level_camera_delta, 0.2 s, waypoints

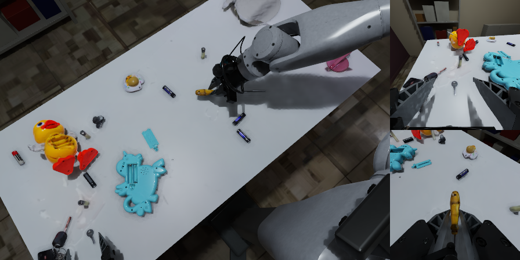R 50 701 351, -57 82 -3, -4 0 100, 18. L -275 693 -85, -41 52 75, 88 0 48, 81. Camera 747, 0 95 31, 100 0 0

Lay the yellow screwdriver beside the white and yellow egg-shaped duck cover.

R492499510500500500486 L500500500500500500501
